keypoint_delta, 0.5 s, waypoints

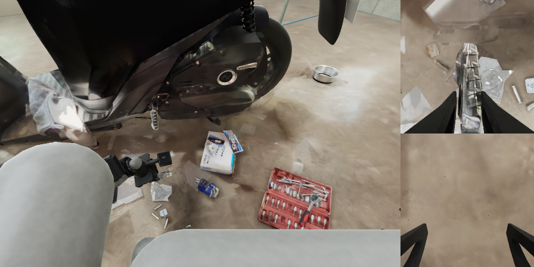R 552 641 153, 10 97 24, 94 -1 -34, 85. L -164 639 399, 34 90 28, 29 18 -94, 25. Base. Camera 752, 0 72 70, 100 0 0

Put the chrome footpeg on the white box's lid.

R501500500494500501502500499 L499501499499497511505499493 B498477473
